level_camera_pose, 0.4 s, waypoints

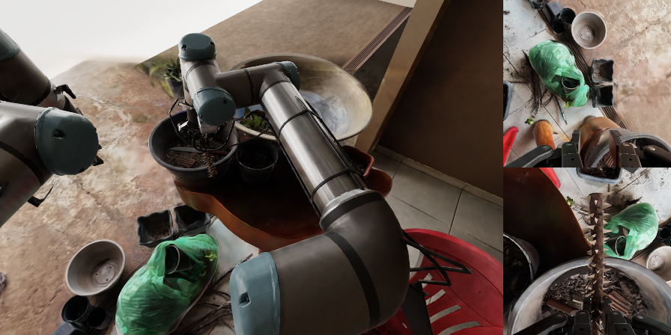R -139 579 571, -10 99 9, -95 -7 -31, 15. L -357 467 422, 0 97 25, -33 -24 91, 36. Camera 788, 0 77 63, 100 0 0
R465645393490599509405493469015 L411617356500597525467476591036

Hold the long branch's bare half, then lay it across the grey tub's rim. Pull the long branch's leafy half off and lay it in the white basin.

R461656395490599507405493470000 L405617352499597525465477591036
